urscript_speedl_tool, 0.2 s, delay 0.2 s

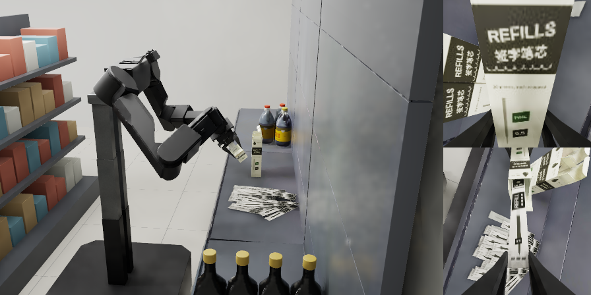R 30 606 1729, 42 78 46, 82 -55 18, 24. L 78 746 1964, 61 68 -40, -78 59 -20, 46. Camera 840, 0 34 94, 100 0 0

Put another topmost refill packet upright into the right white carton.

speedl(in_tool([0.084, -0.002, 0.140, 0.00, -0.01, 0.00]), a=5) # right
rq_move(205) # right
speedl(in_tool([0.000, 0.000, 0.000, 0.00, 0.00, 0.00]), a=5) # left
rq_move(149) # left
